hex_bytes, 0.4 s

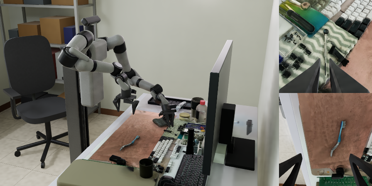R -76 690 1589, -2 100 -1, 94 1 -35, 89. L 194 833 1698, 21 70 -68, -95 -1 -30, 17. Camera 863, 0 34 94, 100 0 0

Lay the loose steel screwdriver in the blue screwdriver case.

80080080080080080001F7E2803881800800800D1E
